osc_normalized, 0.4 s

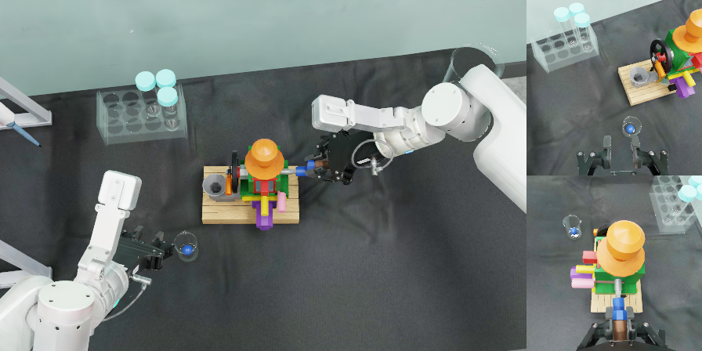R 552 -64 148, 13 70 -71, 99 -8 10, 16. L 447 203 173, 66 -27 -71, -38 -92 0, 24. Camera 86 69 1083, 44 -5 -90, -11 -99 0

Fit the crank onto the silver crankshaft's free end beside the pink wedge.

[0.000, 0.028, -0.001, 0.000, 0.000, 0.000, 1.00, 0.000, 0.000, 0.000, 0.000, 0.000, 0.000, 0.30]
